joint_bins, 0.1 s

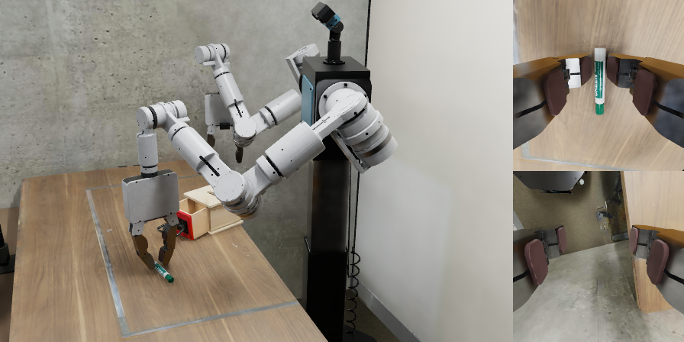R joints 153 -108 -63 -99 120 -142 37, 352 -439 90, 1 0 -100, 100 -1 1, 101. L joints -143 -83 138 -83 -45 114 9, 565 299 21, -1 0 -100, -88 -47 1, 34. Torso joints 338. Base. Camera 363 1845 873, -6 -94 -34, -100 6 0

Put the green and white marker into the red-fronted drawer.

128 128 128 128 128 128 128 255 128 128 128 128 128 128 128 75 128 128 128 128
